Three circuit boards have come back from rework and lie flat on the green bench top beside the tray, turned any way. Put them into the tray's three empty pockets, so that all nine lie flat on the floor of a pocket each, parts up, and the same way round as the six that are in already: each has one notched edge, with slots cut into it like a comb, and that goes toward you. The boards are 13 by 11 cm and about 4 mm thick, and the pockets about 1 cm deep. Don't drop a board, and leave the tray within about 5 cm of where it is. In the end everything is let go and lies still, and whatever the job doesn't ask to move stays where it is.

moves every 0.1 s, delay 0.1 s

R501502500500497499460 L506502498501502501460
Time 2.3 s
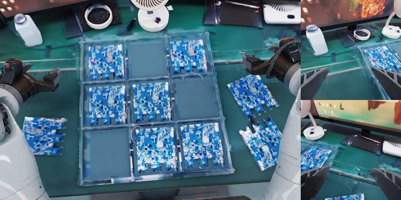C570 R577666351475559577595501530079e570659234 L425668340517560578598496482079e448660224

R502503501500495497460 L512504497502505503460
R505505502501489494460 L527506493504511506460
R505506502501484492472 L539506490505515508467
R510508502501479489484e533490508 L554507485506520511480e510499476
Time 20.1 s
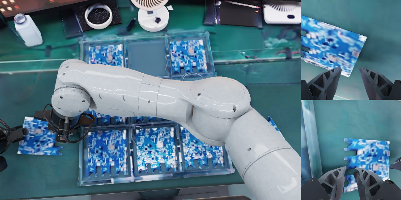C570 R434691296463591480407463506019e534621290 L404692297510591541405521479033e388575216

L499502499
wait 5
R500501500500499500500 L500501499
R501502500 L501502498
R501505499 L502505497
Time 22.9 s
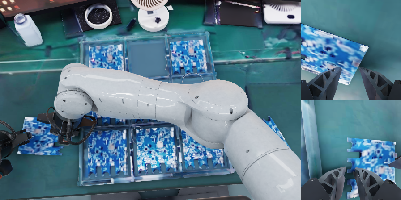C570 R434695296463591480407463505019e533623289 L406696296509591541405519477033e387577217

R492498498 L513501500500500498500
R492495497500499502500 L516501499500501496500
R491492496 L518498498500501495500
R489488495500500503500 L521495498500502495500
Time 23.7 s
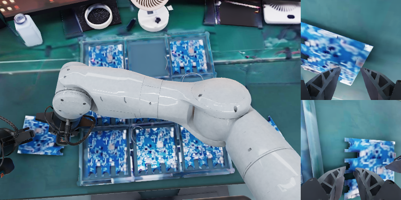C570 R436691296463591481407464509020e537622291 L410692297510591540404519480036e387577217

R536482504500514504500 L565487515500518495500
R543487505501518503500 L573492517501521495500
R547491505501519503500 L578495517500521495500
R546491506501518503500e555514486 L578495516500521494500
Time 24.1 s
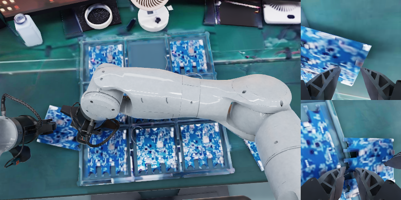C570 R454688298460591491412464529020e557625293 L428689304518592536402518503036e386586221

R545491508502518504500e552513482 L577495516500521494500
R543491508501519504500 L576496514499521494500
R543491510502519504500 L577495513499521494500
R542491513503519504500 L576495512499520494500
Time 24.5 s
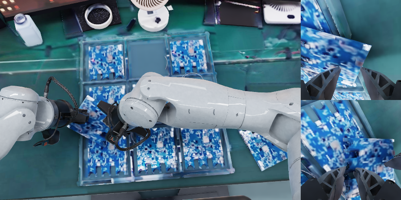C570 R475688300459591501422464552021e578628287 L452689313527592529406519529036e389607232

R542491514503519503500 L576496510499521495500
R543491515503519503500 L575497507498521496500
R543491516504519503500 L574497505497521496500
R543491517504519502500 L572499503496522496500
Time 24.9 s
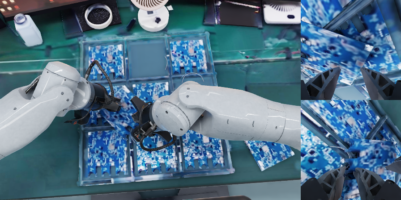C570 R494688303460591512439464571021e596627278 L476688322535591522417519552036e399620250

R543491519504519502500e530496470 L571499502497522497500
R543491521505519502500e528495468 L570499501497521498500
R544491522505520502500 L569500500496521498500
R545491522505520501500 L568500499496521498500e553481547
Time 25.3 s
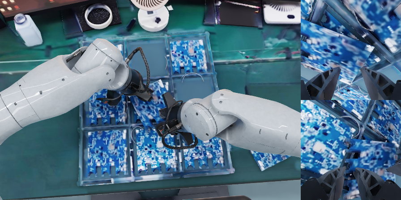C570 R512688306465591522459464584021e608625266 L501687329540591513434519573036e413616273

R545492524505519501500 L566501499496521499500
R545493525505519501500 L565502499496521499500
R541493525506517500500 L557503497496517499500
R536494524506514499500 L548504496496514499500e556477519
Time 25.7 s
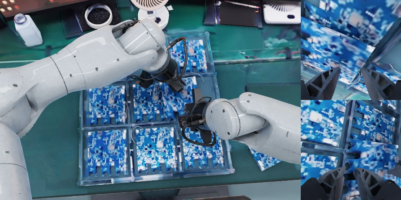C570 R529689309471591529482465592021e617620256 L525688335542591501456520587036e434608289

R525493522505510500500e505498487 L533504493496510500500e542479512
R517492521506507500500e503501490 L520503491497507501500
R510492518506504500500 L511502488497504500500
R506492516505503499500 L507501487496503499500
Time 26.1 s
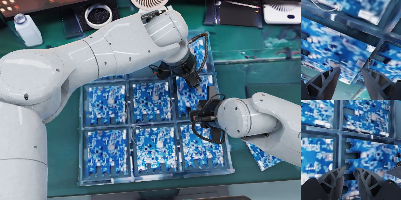C570 R537689312474591533492464593021e620618251 L536689338542591497465519592036e449603295

R504491517505502500500 L505500487496502499500
R503490517505501500500 L506500487497502499500
R502490516505501500500 L506500486497502499500
R503491516505501500500 L506500486496502499500
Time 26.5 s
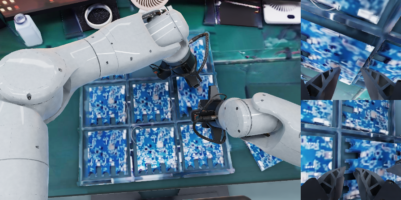C570 R538689312475591533493464593021e620618251 L536689338542591496465519592036e450602295

R503491516505501500500 L506499486496502499500
R503491516505501500500 L506499486496502499500
R503491515505501500500 L506500486497502499500
R503491515505501500500 L506500486496502499500
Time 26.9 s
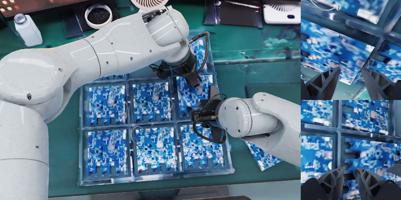C570 R538689312475591533493464593021e620618251 L536689338541591496465520592036e450602295

R503491515505502500500 L506500485496502498500
R503491515505502500500 L506500486496502498500
R502491515505501500500 L506500486496502499500
R502491515505501500500 L506500485496502499500
R502491515505501500500 L506500485497502499500
R502491515505501500500 L506500485497502499500
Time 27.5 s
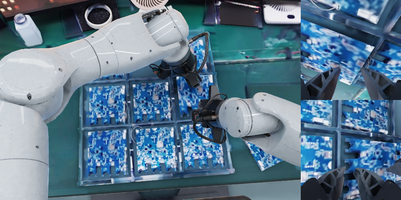C570 R538689312475591533493464593021e620618251 L536689338542591496465519592036e450602295

R502491515505501500500 L506500485496502499500
R502491515505501500500 L506500485496502499500
R502491515505501500500 L506500485496502499500
R502492515505500500500 L506501485496501499500
R502493514505499500500 L505501484496500499500
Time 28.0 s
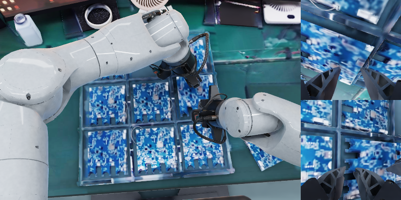C570 R538689312475591533493464593021e620618251 L536689338541591497465519592036e449602295

R503495514505499499500 L505503484496500498500
R503497514505499499500 L505505483496500498500e501496501
R503499514504500500500 L506507484496501498500e504494502
R502499515504501500500 L505507484496503500500
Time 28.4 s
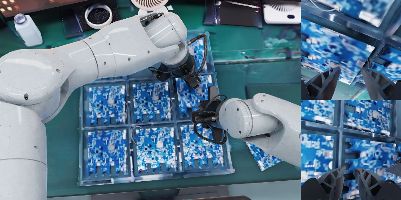C570 R538690312474591533490464593021e620618251 L535690338542591498463519591036e449602295

R502498515505501500500 L506506484496502499500
R502496515505501500500 L506504485496502499500
R502496510504501500500 L505502489496501499500e505495501
R501496506503501500500 L503501494497501499500e505492502
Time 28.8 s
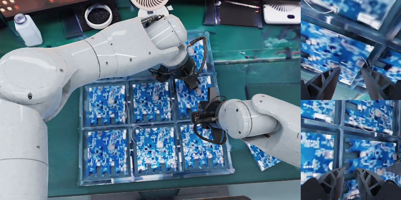C570 R538692312474591533490464593021e620619250 L535692338542591498463519591036e450601295

R500497503502500500500 L500499498499501500500
R500498499500500500500 L498499502500500500500
R500497499 L499498503
R500495498 L500496504
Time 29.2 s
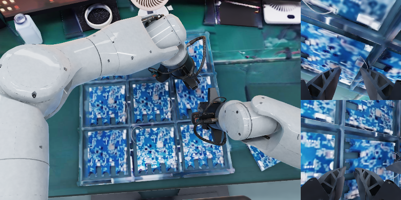C570 R538692312474591533490463592019e620618250 L535692338542591497463520591034e451599295

R500496499 L500496503
R500498500e499503497 L499498503e502493501
Re499504497 L499499502e502493501
R498499501 L499499502
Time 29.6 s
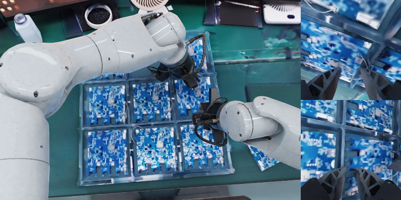C570 R539691311475591534491463592019e620618249 L535692339542591496463521591033e451598296

R498498501 L499499502
R498498501 L499499502
R498499501 L499499502
R498499501 L500499502
R498499501
R499498501
R499498501
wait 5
R500496499 L500495501
R500492498 L499491502
R504490496 L502489500
